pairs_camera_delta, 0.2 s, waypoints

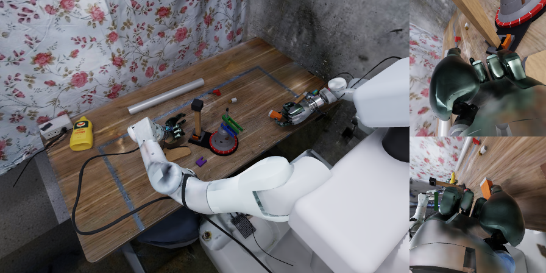R 362 -100 1239, -58 8 81, 58 -66 48, 24, tips 43 -139 242, 43 -175 243, 37 -138 147, 59 -137 142, 72 -143 123. L -98 -88 1194, 74 -53 41, -6 56 83, 34, tips -34 149 231, -32 194 230, -9 153 138, 12 156 132, 27 165 118. Camera 1002, 0 -59 -81

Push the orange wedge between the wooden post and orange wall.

R: position x=-1 y=-2 z=-1 rotation rx=-0.3 ry=+0.1 rz=-0.1 grip=-24 | L: position x=+0 y=+0 z=-1 rotation rx=-0.1 ry=+0.0 rz=+0.0 grip=+2 thumb thumb_x=+0 thumb_y=+1 thumb_z=+0 ring ring_x=+0 ring_y=+0 ring_z=+0
